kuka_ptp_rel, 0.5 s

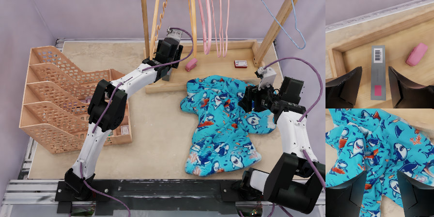R joints -19 70 46 -22 -35 -23, 318 -321 145, 72 36 -59, 37 -92 -11, 60. L joints -35 138 114 -7 -21 -5, 565 -17 109, 86 -17 -48, -24 -97 -10, 51. Camera -159 9 961, 47 0 -88, 0 -100 0

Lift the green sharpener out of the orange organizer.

R: GRIP(59.5)
L: PTP_REL {A1 -3.30, A2 -18.72, A3 -31.96, A4 15.36, A5 2.04, A6 7.22}
L: GRIP(24.5)
